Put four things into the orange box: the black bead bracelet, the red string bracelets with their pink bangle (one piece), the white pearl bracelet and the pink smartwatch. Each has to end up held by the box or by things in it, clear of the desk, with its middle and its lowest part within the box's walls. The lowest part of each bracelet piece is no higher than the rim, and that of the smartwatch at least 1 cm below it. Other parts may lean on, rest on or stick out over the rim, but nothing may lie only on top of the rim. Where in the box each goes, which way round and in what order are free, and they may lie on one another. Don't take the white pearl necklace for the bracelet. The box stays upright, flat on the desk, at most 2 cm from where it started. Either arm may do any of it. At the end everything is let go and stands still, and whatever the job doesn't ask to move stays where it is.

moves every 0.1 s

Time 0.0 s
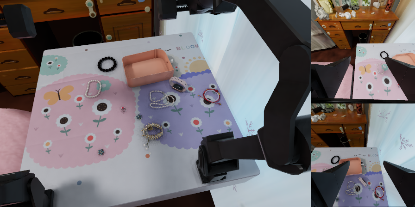C556 R522576373487566574598500518083 L411575349487566574599501516085

L501504503499500500500
L506516510495501498500
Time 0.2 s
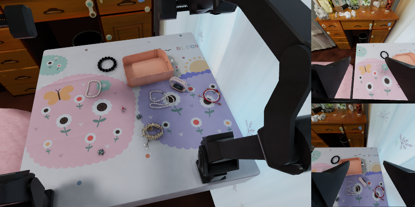C556 R522576373487566574598500518083 L411577350488567573599501516085

L512535520489502496500
L518551526484502496500
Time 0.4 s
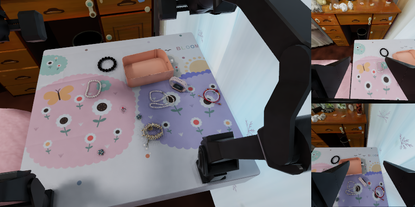C556 R522576373487566574598500518083 L414585354491574567599499514085

L525563527481502496500
L530573524478503497500
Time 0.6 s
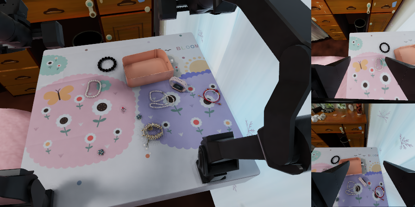C556 R522576373487566574598500518083 L419599359494583556599499513085

L532579518477503498500
L533579511478502500500
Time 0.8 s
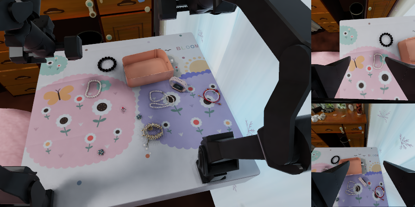C556 R522576373487566574598500518083 L426616361496591542599500510085

L531574503480502502500
L527564497483502502500
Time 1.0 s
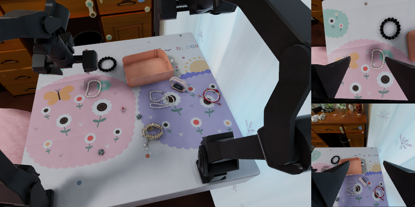C556 R522576373487566574598500518083 L432630361495596529600503509085

L521549496487502502500
L512529497492501501500
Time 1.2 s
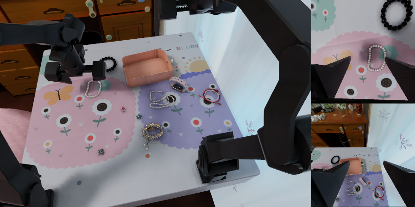C556 R522576373487566574598500518083 L436639360494598521600505507085

L504511500
L501501501
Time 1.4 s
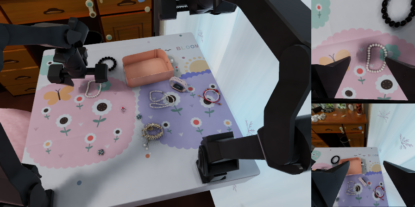C556 R522576373487566574598500518083 L436641359493598519600505507085

L500498501
hold
hold
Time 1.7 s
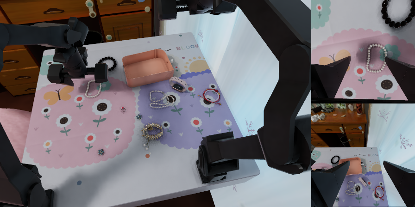C556 R522576373487566574598500518083 L436641360493598519600505507085

L501501501501500500460
L501502502501500500460
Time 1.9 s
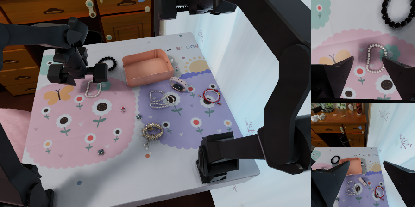C556 R522576373487566574598500518083 L436641360494598520600505507059

L500504500500500500460
L500504500500500500479
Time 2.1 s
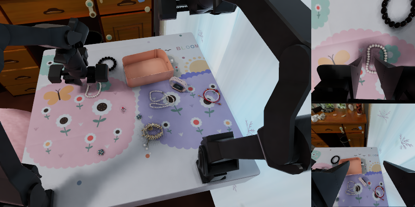C556 R522576373487566574598500518083 L436642360494598520600505507027

L500504500
L501505500
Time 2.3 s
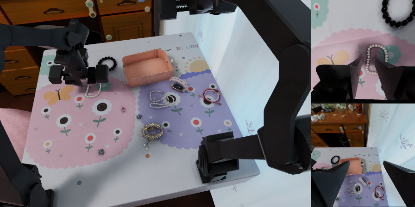C556 R522576373487566574598500518083 L436643360494598520600505507028

L501505500
L501505500
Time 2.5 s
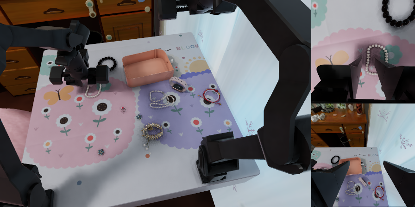C556 R522576373487566574598500518083 L437643360494598520600505507027

L500505500
L500505501
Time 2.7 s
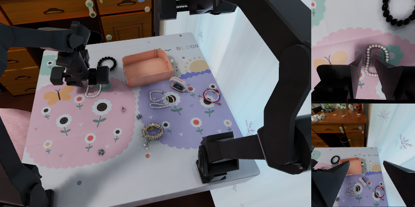C556 R522576373487566574598500518083 L437644360494598520600505507027

L500505500
L500503499
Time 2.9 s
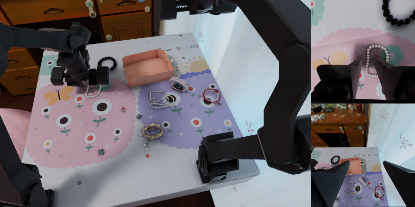C556 R522576373487566574598500518083 L437645360494598520600505507027

L500500500
L500500500
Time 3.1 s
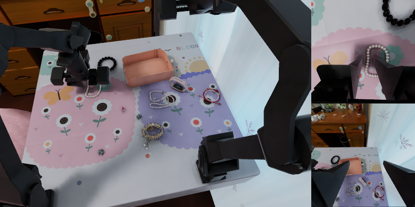C556 R522576373487566574598500518083 L437645360494598520600505507027

hold
hold
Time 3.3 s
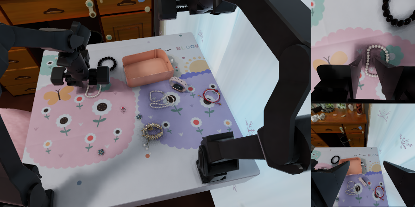C556 R522576373487566574598500518083 L437645360494598520600505507027

hold
L500501499500500500473
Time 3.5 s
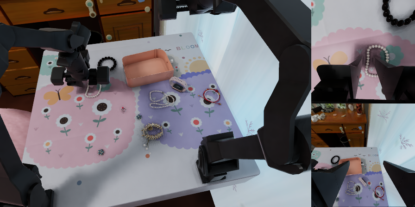C556 R522576373487566574598500518083 L437645360494598520600505507020

L500500500500500500473
L499501499500500500488
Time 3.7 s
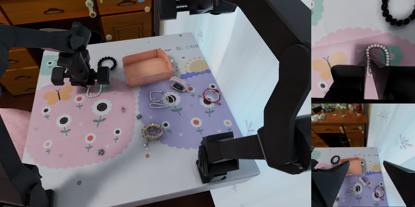C556 R522576373487566574598500518083 L437645360494598520600505507004

hold
hold
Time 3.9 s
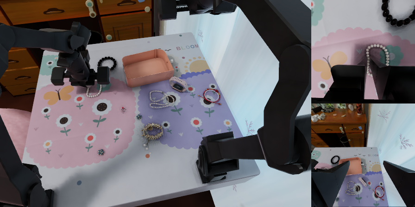C556 R522576373487566574598500518083 L437645360494598520600505507004

hold
L500490500
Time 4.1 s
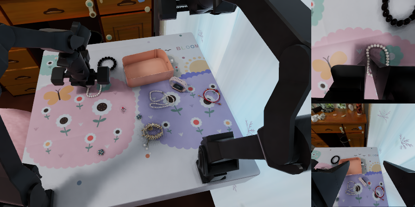C556 R522576373487566574598500518083 L437645360494598520600505507004

L500480499
L507470503503507500497
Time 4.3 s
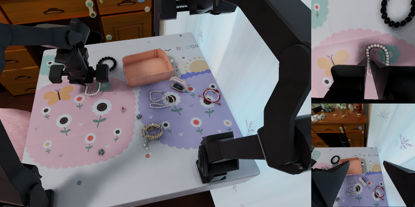C556 R522576373487566574598500518083 L437640360494598520600505506004

L512466505504514501497
L520468510506518501497
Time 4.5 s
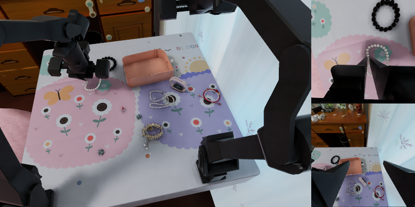C556 R522576373487566574598500518083 L440634362495597523600506496004

L525472512506517500497
L528475513506517500497
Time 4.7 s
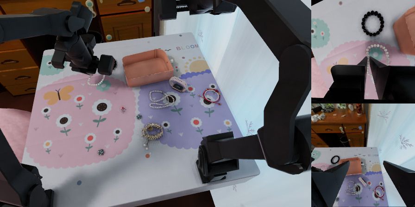C556 R522576373487566574598500518083 L445629364498596527599506484004

L529474514505517500497
L529476514505517501497
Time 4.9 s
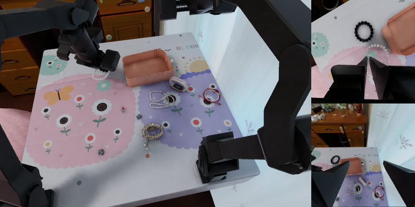C556 R522576373487566574598500518083 L451624367502595530596507473004

L529477513505517501497
L529477512506517500497
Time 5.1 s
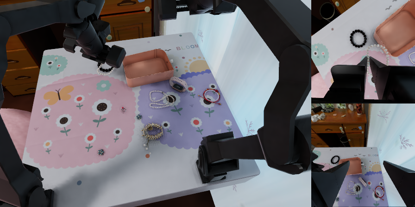C556 R522576373487566574598500518083 L456620370505594533592509462004

L529476513506517500497
L529476513506517500497
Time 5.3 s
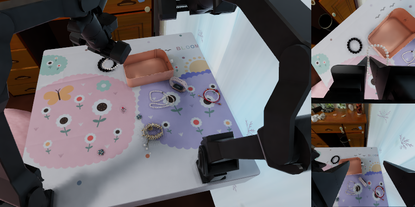C556 R522576373487566574598500518083 L462616373509593536587510452004

L528476513505517501497
L529476512505517501497
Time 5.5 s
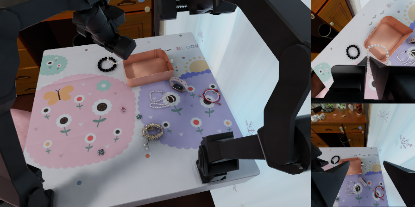C556 R522576373487566574598500518083 L468611376513592537581512442004

L517485507503511500497
L506494502501504500497
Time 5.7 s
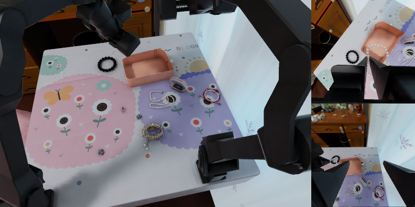C556 R522576373487566574598500518083 L471609377516591538576513437004

hold
hold
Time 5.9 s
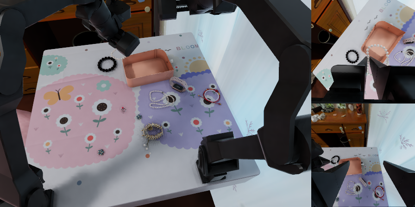C556 R522576373487566574598500518083 L471609377516592537576513437004

L501498501
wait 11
L504506503500502501497
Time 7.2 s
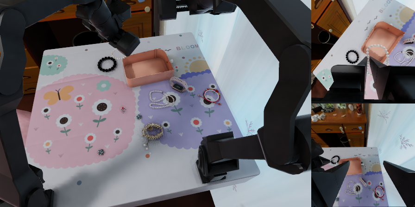C556 R522576373487566574598500518083 L471609377516591538576513437003

L514521509497508502497
L523540514494514504497
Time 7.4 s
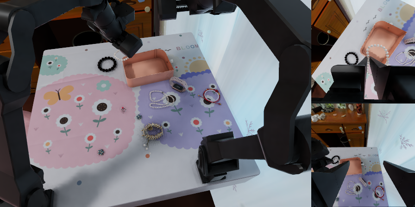C556 R522576373487566574598500518083 L474614380516592535572513432003

L528552515493518505497
L528551511494517505497
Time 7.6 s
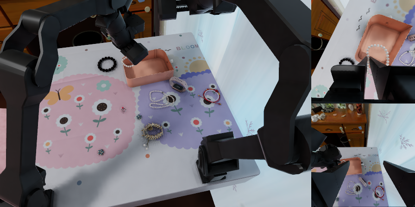C556 R522576373487566574598500518083 L480625382517595527562511423003

L519536506495511503497
L508516502498505501497
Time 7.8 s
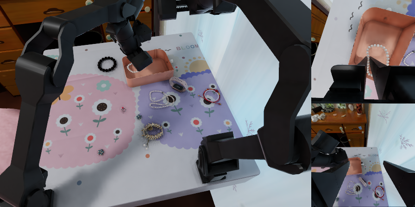C556 R522576373487566574598500518083 L483632383517596523557510418003

L501503500
hold
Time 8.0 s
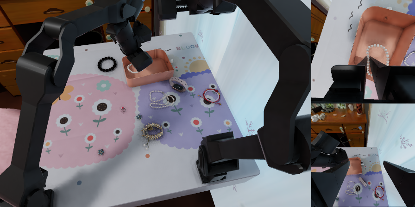C556 R522576373487566574598500518083 L483632383517596523557510418003

hold
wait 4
L501512500497500502497
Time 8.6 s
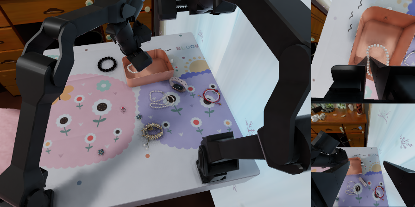C556 R522576373487566574598500518083 L483633383517596523557509418003

L501533501493500504497
L500539501492500504497
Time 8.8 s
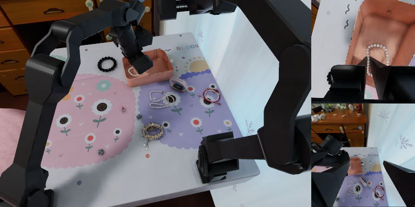C556 R522576373487566574598500518083 L484640383515597518556506417003

L499524500495500502497
L499505500
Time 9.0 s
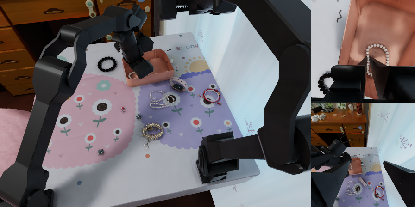C556 R522576373487566574598500518083 L483644382514598515556505417003

hold
hold
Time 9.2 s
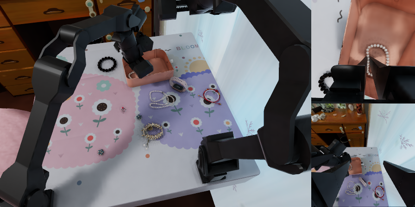C556 R522576373487566574598500518083 L483644382514598515556505417003

hold
hold
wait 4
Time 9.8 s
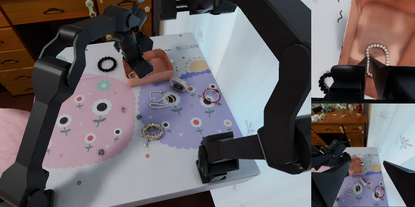C556 R522576373487566574598500518083 L483644382514598515556505417003

L500500500500500500529
L500499501500500500529
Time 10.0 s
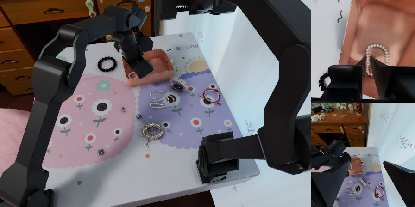C556 R522576373487566574598500518083 L483644382514598515556505417019

L500490499500500500523
L500481499
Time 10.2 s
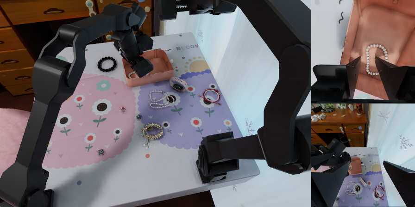C556 R522576373487566574598500518083 L483641382514598515556505417032

L496476501501492499500
L493475502502484498500
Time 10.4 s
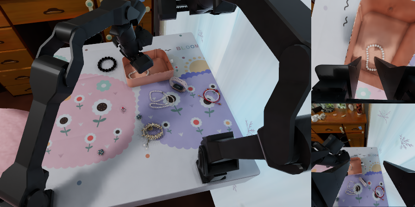C556 R522576373487566574598500518083 L483636383514598517561505421030

L489478503503480497500
L485480504503480497500
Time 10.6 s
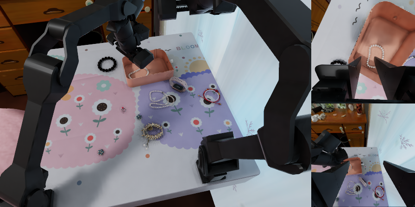C556 R522576373487566574598500518083 L480632383512597521571506430030

L482483504502481498500
L482483504502481498500
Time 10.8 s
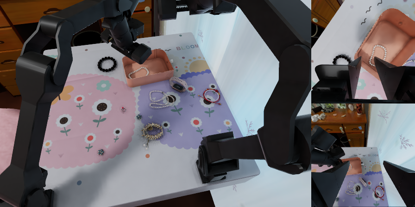C556 R522576373487566574598500518083 L477629384511596524580506440030

L481484504503480497500
L480485504503480497500
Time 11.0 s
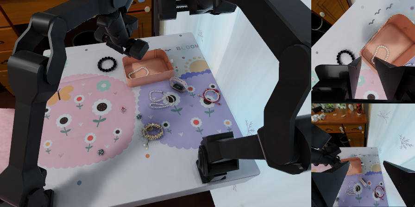C556 R522576373487566574598500518083 L473626385508596527588506452030

L488491503501488499500
L496496501500497500500
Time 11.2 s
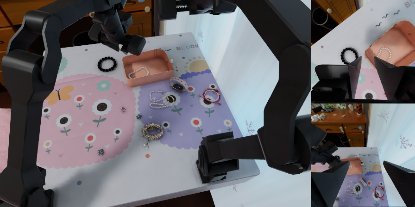C556 R522576373487566574598500518083 L471624386506595529591506459030

hold
hold
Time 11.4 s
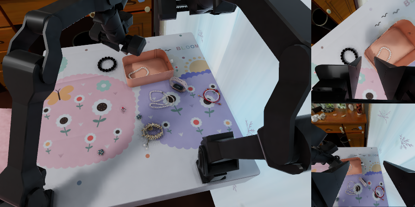C556 R522576373487566574598500518083 L471624385506596529591506458030

hold
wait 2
L483510506499493500500
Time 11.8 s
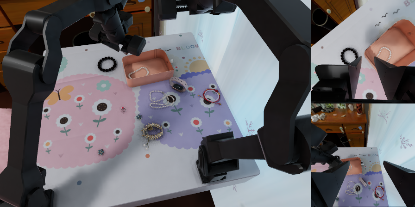C556 R522576373487566574598500518083 L470624386506596529591506459030

L444532517495479500500
L411549522492468500500
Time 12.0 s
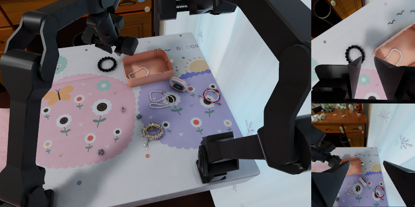C556 R522576373487566574598500518083 L457631389502597526597505474030

L420543515493472501500
L462521505497487501500
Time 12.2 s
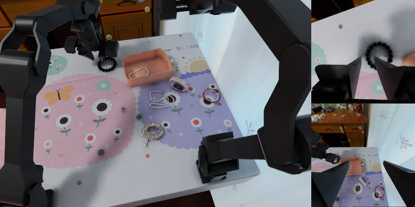C556 R522576373487566574598500518083 L442640391496598521600505493030

L495503501
L503499500
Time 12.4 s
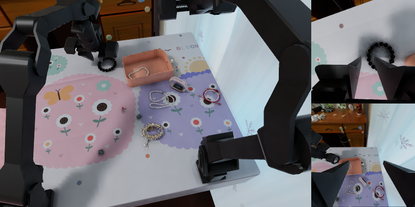C556 R522576373487566574598500518083 L442640391496598521600505493030

hold
hold
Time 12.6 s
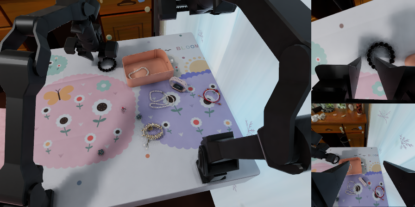C556 R522576373487566574598500518083 L442640391496598521600505493030

hold
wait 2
L501505501500502500500
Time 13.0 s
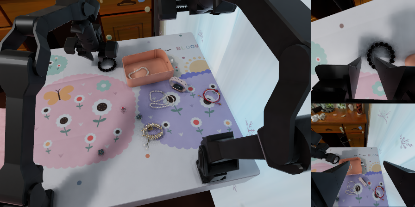C556 R522576373487566574598500518083 L442640391496598521600505492030

L501514504500506500500
L502517504500508500500
